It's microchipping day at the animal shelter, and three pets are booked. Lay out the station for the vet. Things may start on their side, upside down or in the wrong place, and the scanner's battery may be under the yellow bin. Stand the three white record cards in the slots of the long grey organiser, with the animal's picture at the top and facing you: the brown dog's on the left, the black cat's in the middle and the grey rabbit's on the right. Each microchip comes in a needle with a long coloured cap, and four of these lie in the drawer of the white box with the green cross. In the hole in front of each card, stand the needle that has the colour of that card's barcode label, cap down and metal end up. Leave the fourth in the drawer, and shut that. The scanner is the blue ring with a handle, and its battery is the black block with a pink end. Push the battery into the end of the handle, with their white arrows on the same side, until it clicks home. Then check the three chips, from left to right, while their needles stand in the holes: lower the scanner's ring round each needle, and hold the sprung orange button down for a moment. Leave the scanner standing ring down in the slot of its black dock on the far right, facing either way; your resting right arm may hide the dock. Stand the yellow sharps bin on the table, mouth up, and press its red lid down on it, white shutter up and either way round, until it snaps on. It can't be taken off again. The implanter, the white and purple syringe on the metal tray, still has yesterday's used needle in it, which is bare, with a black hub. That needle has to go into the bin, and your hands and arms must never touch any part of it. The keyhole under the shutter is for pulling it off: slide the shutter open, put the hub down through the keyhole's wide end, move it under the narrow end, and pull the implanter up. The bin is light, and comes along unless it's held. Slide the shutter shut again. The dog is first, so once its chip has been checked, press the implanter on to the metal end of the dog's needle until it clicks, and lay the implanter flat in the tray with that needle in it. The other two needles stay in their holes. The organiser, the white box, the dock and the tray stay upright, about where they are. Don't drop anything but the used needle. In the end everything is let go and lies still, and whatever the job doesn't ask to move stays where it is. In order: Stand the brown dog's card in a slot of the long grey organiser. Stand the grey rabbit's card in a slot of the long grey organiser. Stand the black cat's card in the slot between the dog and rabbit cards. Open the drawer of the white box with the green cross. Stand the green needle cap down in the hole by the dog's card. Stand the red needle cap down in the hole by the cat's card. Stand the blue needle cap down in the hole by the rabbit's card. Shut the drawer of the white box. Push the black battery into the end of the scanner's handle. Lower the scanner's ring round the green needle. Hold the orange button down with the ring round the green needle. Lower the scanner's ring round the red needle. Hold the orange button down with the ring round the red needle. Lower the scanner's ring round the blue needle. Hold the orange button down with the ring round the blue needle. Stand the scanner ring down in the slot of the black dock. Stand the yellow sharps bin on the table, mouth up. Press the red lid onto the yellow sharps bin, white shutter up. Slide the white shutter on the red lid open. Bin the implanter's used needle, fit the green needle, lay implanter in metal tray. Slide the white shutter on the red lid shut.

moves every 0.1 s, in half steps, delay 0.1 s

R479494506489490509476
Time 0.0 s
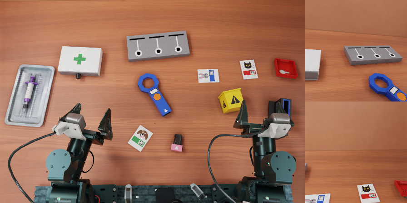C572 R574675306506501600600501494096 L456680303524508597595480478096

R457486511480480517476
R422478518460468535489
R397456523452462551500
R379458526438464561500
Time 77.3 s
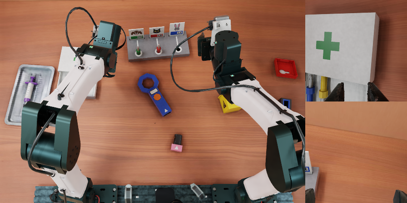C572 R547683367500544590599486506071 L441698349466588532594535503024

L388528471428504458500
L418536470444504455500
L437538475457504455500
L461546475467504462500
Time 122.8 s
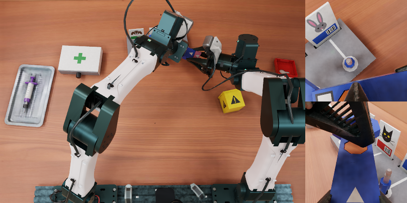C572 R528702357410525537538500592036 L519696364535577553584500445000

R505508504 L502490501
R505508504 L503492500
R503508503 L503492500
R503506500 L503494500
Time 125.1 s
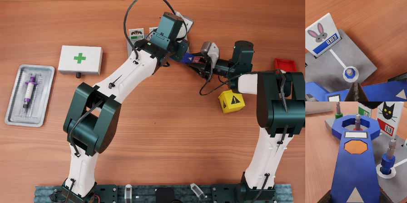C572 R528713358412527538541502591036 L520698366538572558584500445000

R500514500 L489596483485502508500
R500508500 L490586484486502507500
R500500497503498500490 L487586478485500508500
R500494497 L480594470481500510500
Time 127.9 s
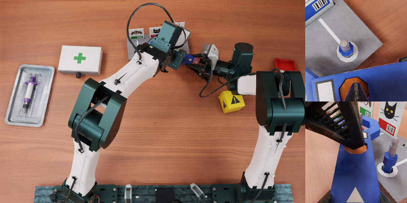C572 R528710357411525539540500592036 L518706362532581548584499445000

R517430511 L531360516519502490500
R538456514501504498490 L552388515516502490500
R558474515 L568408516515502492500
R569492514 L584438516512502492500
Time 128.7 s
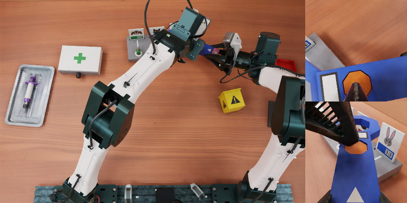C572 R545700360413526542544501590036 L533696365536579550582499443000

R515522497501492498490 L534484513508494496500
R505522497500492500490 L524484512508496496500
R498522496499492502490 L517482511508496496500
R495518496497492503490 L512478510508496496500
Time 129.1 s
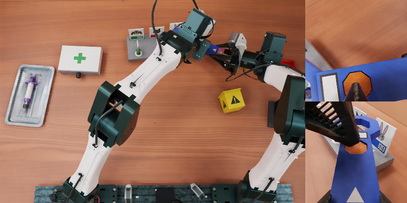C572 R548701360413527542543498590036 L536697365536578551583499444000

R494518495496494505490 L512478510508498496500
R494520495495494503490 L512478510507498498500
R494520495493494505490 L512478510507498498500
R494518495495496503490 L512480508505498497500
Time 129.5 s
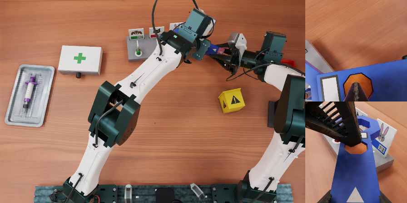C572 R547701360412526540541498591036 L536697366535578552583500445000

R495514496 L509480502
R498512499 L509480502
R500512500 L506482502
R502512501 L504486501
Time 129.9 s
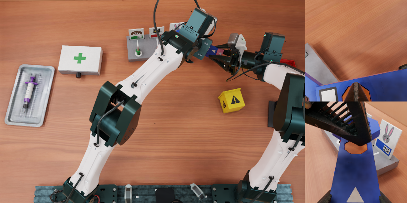C572 R547701360411524538539499592036 L537696366535577553584500445000

R503512503 L500492500
R503510503 L500494500
R503508503 L500494500
R502506501 L500494500
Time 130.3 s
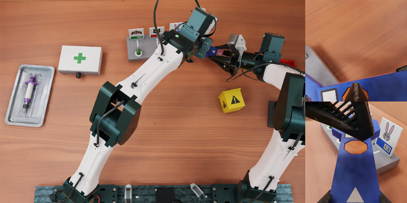C572 R547702360411525539540500592036 L537695367535577553584500445000

R502504501 L500494500
L501494498
L501494498
L500494500
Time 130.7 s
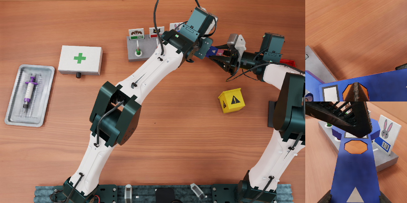C572 R547703360412526539541499591036 L537695367535577553584500445000

L501494498
L500496500
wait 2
R500514497 L500514497
R498526496497498500490 L498530496499500502500
R500542494 L497546495
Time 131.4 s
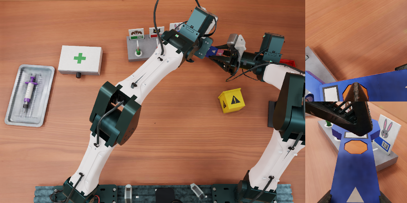C572 R547704360412526539541500591036 L538695367536575555584499445000

R500550497 L495564490496500505500
R498546499 L495570490495500503500
R498542499 L495572490495500503500
R500532497 L495574490493500505500
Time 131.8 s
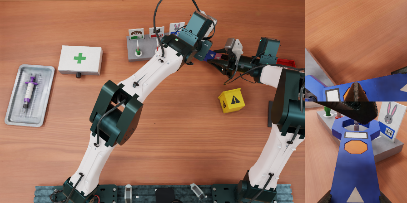C572 R547711360412527539540501591036 L538700367537575555584499445000

R498526496 L495576490493500505500
R498516496504500501490 L495572493493500505500
R498510496 L495574490493500505500
R498504490 L490584484489500509500
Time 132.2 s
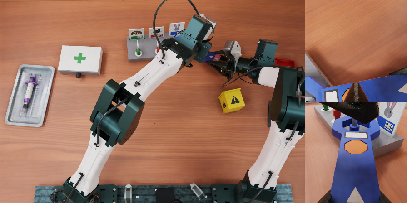C572 R547713361412526539540498591036 L538702368538574556584499445000

R496502489 L484592476485500511500
R498500490 L481594473481500513500
R498500490 L480592470481500513500
R498500490 L482582475484500513500
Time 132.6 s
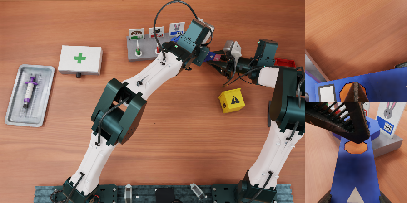C572 R547713361412526540540498591036 L537708367536576554584500445000

R498500490 L481574473484500513500
R498500490 L484570476485500511500
R498500490 L484568476485500511500
R496498492 L485566477487500510500
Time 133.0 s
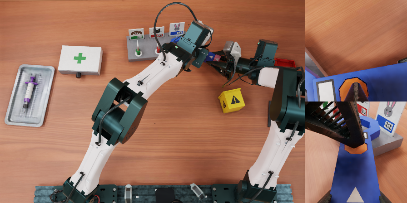C572 R547714360412527540541499591036 L537710366535578553584500445000

R497496495 L486564480488500508500
R498494496 L486564480488500508500
R498492499 L487562481488500508500
R498490499 L489552485491500508500
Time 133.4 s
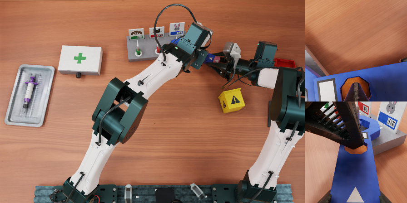C572 R547715359412527539541501591036 L536712365534579551584500445000

R499486502 L489548488492500506500
R497486503 L489544488492500506500
R497484503 L489542488492500506500
R497486503 L488542487491500508500
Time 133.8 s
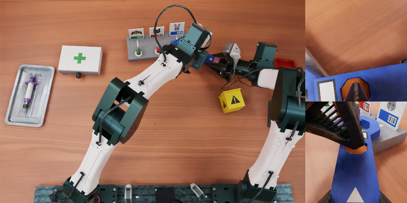C572 R547716359412528540542501591036 L537712365534578552583500445000

R500486503 L494512492495500503500
R500486503 L497482497499500502500
R497486503 L502440501501500498500
R497486503 L505396507504500495500
R500464506506498500490 L506356508509500492500
R504444511508502496490 L510322513515500489500
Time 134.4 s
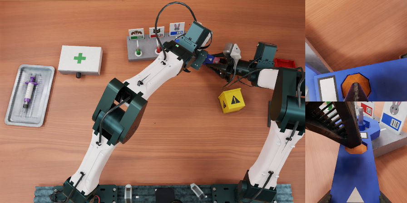C572 R546714358410525537539503592036 L535709363531583547584500445000

R506422515510504495490 L505304507517500486500
R506414515508504494490 L502292501521500484500
R513410506503508490490 L498314496520500486500
R523404501506512484490 L497330495517500486500
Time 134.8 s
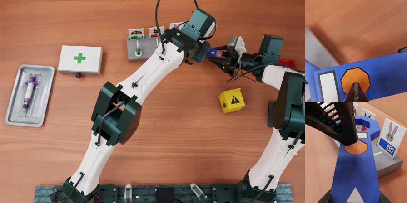C572 R546699358410523537538501593036 L534695362530584545584500445000

R538398493509518474490 L498356496517500486500
R552394489514522465490 L497380497516500487500
R576402478519528450490 L494406498513500490500
R594406469525530437490 L489426501511498493500
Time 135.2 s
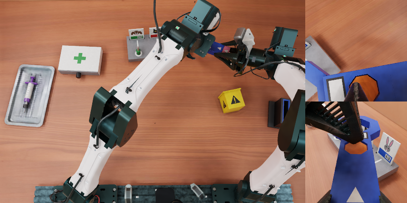C572 R551685352416535542545501589036 L538682359536580547581498442000

R620410457523530417490 L478444508510494498500
R640408449520526402490 L457456524509488502500
R658408440515518387490 L434466544511480509500
R673412434508512379490 L406478565514472514500
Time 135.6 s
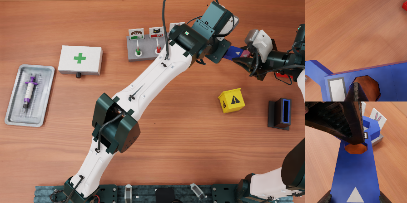C572 R563673341438563547551486585036 L552676348552576538571486431000

R687424425495504373490 L378494588515462523500
R704434413482502370490 L355510610517452530500
R683458414469492379490 L382504594515460523500
R649500411449484396490 L465478528514488509500
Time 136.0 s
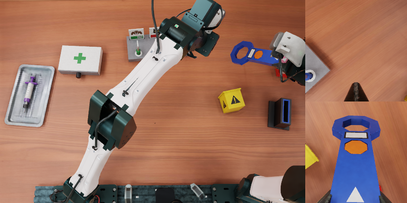C572 R585656327478586546539464585036 L530680364532581550586498448000

R634538419443484413490 L530468480508508499500
R626560428441484424490 L540470474505512494500
R608570440445488438490 L522470487504508493500
R591574446450490447490 L502472501504502493500
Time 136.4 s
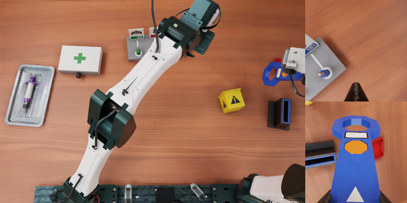C572 R597657318502595532522468592036 L534679360532581550584501445000

R573572457455492460490 L496472505504500493500
R564558465464494465490 L497472503504500493500
R553540471471496470490 L499474502504500493500
R543534474474500475490 L497474503502500494500
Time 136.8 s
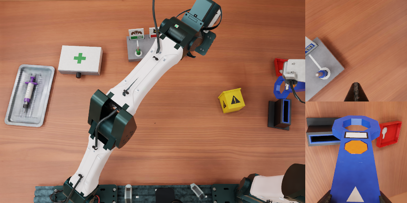C572 R603663315512597522515476596036 L535679360533580550583501445000

R539526475477500478490 L496480502
R536526476477502481490 L499490502
R535526477477502481490 L500496500
R535526477477502481490 L501496498
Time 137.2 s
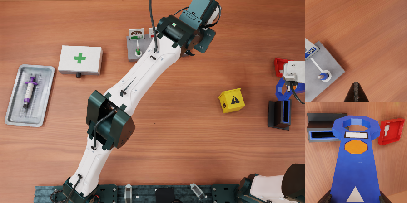C572 R603664314514597521513477597036 L535677361534579551583500445000

R532524480479502482490
R529518485483502486490
R523514488486502488490
R518508491489502491490
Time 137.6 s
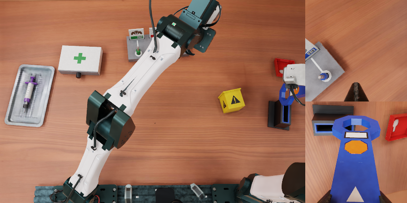C572 R606666313519597515512483598036 L535676361535579551583499445000

R511504493495502493490
R507502495
hold
hold
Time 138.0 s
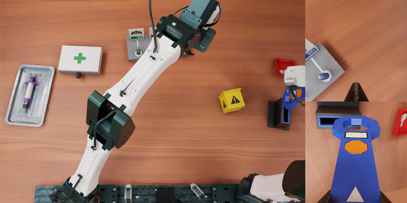C572 R608667312522597511512486598036 L534676361535579551583499445000

R500496500
R499496502
R499496502
R499496502
R499496502
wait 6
R498494490494504495490
R496492481489508491490
R500504479484512491490
R503516487480512493490
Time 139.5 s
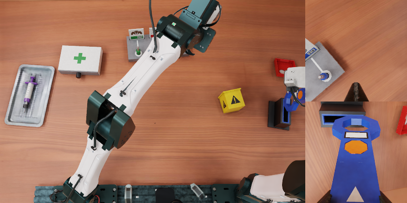C572 R608668310523597508514488598036 L534676361535579551583499445000

R505522497481508494490
R506526505481506497490
R504518508488502498490
R500508506491502498490
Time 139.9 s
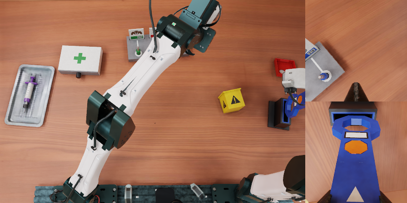C572 R608670309525597500518495598036 L534676361535579551583499445000

R499502504
R499502504
R500500506
R500502506
